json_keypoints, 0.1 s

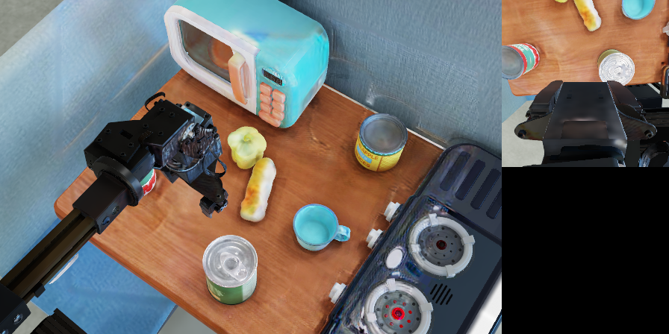R 279 7 204, 10 3 -99, -17 -98 -4, 48. Camera 45 -224 859, 39 26 -88, 55 -84 0
{"arm": {"points": [266.5, 3.7, 323.6, 284.5, 40.2, 205.7, 273.2, -26.8, 202.9]}}

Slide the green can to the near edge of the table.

{"arm": {"points": [267.7, -3.3, 317.7, 285.6, 29.4, 200.0, 271.4, -27.0, 196.6]}}
